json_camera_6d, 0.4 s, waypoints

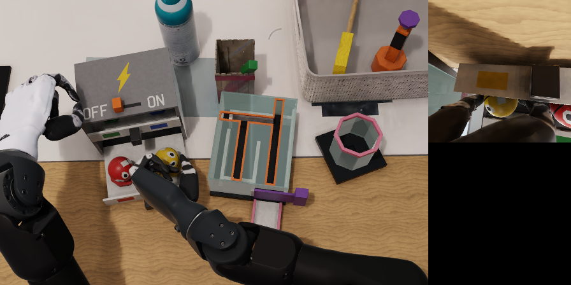R -78 29 902, 13 -59 80, -98 3 18, 43, tips -17 88 169, -16 152 178, -33 104 137, -39 104 115, -53 104 115. L -209 -63 813, 71 -10 69, -25 -96 12, 4, tips 42 115 145, 40 151 143, 50 117 106, 63 116 91, 86 113 82. Camera 876, -6 -38 -92
{"right": {"position": [-0.078, 0.029, 0.902], "rotation": [0.128, 0.806, 0.578, -0.983, 0.028, 0.179], "gripper": 0.043, "thumb": [-0.017, 0.088, 0.169], "index": [-0.016, 0.152, 0.178], "middle": [-0.033, 0.104, 0.137], "ring": [-0.039, 0.104, 0.115], "little": [-0.053, 0.104, 0.115]}, "left": {"position": [-0.209, -0.063, 0.813], "rotation": [-0.655, 0.255, 0.712, -0.248, -0.962, 0.116], "gripper": 0.004, "thumb": [0.042, 0.115, 0.145], "index": [0.040, 0.151, 0.143], "middle": [0.050, 0.117, 0.106], "ring": [0.063, 0.116, 0.091], "little": [0.086, 0.113, 0.082]}}

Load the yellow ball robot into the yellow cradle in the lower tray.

{"right": {"position": [-0.079, 0.029, 0.903], "rotation": [0.129, 0.805, 0.579, -0.984, 0.032, 0.175], "gripper": 0.056, "thumb": [-0.017, 0.088, 0.169], "index": [-0.016, 0.152, 0.178], "middle": [-0.033, 0.104, 0.137], "ring": [-0.039, 0.104, 0.115], "little": [-0.053, 0.104, 0.115]}, "left": {"position": [-0.209, -0.063, 0.813], "rotation": [-0.655, 0.255, 0.712, -0.248, -0.962, 0.116], "gripper": 0.003, "thumb": [0.042, 0.115, 0.145], "index": [0.040, 0.151, 0.143], "middle": [0.050, 0.117, 0.107], "ring": [0.063, 0.116, 0.091], "little": [0.086, 0.113, 0.082]}}
